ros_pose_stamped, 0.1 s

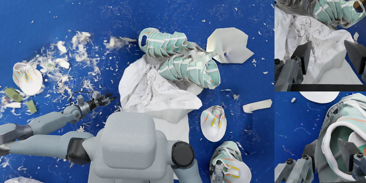R -62 -601 154, 52 -32 -79, -14 -95 29, 35. L 354 149 381, 53 -77 -35, -53 -63 57, 52. Camera -10 -21 1517, 33 1 -94, 5 -100 1
right_pose: {position: {x: -0.0617, y: -0.6014, z: 0.1544}, orientation: {x: 0.946, y: -0.027, z: 0.280, w: 0.163}}
right_gripper: {position: 0.0345}
left_pose: {position: {x: 0.3543, y: 0.1494, z: 0.3814}, orientation: {x: 0.812, y: -0.127, z: 0.393, w: 0.411}}
left_gripper: {position: 0.0517}

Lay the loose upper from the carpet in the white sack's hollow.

right_pose: {position: {x: -0.0493, y: -0.5983, z: 0.1934}, orientation: {x: 0.945, y: -0.024, z: 0.281, w: 0.163}}
right_gripper: {position: 0.0355}
left_pose: {position: {x: 0.3542, y: 0.1493, z: 0.3814}, orientation: {x: 0.812, y: -0.127, z: 0.393, w: 0.412}}
left_gripper: {position: 0.0523}
